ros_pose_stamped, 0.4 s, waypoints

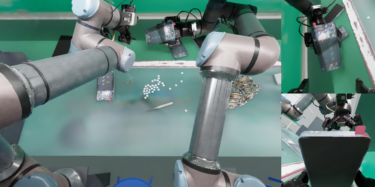R 704 -83 129, -24 97 2, 77 18 61, 87. L 653 33 216, 47 -45 -76, -80 13 -58, 87. Camera 73 0 780, 42 1 -91, 1 -100 -1
right_pose: {position: {x: 0.7042, y: -0.0835, z: 0.1295}, orientation: {x: -0.229, y: -0.661, z: -0.598, w: 0.391}}
right_gripper: {position: 0.0868}
left_pose: {position: {x: 0.6530, y: 0.0331, z: 0.2158}, orientation: {x: -0.562, y: 0.751, z: -0.343, w: 0.057}}
left_gripper: {position: 0.0872}

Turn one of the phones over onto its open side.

right_pose: {position: {x: 0.7043, y: -0.0833, z: 0.1296}, orientation: {x: -0.229, y: -0.661, z: -0.598, w: 0.391}}
right_gripper: {position: 0.0696}
left_pose: {position: {x: 0.7044, y: -0.0495, z: 0.1324}, orientation: {x: -0.626, y: 0.677, z: -0.386, w: 0.004}}
